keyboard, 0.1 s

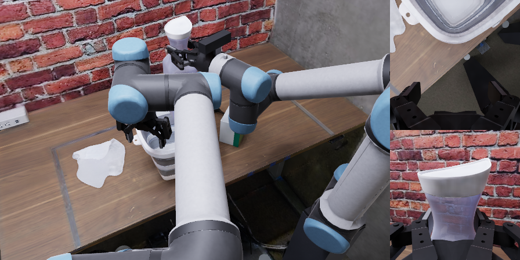R -47 480 826, -68 5 73, 73 0 68, 48. L -138 652 615, 1 100 0, 97 -1 -25, 85. Camera 958, 0 70 71, 100 1 0

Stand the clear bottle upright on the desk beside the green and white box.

R> d16 w17 e1 x40
